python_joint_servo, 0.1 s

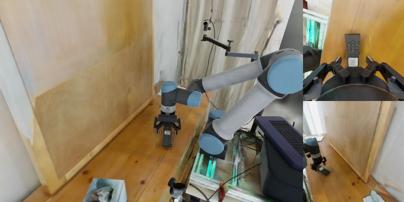R joints -184 -118 147 -119 -90 -112, 253 116 35, 0 0 -100, 96 30 0, 85. Camera -2 915 704, 35 -80 -49, -92 -40 0
arm.servo_j([-3.219, -2.052, 2.567, -2.084, -1.565, -1.949])
arm.gripper.move(0.085)

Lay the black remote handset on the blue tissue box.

arm.servo_j([-3.256, -2.069, 2.577, -2.079, -1.577, -2.000])
arm.gripper.move(0.073)
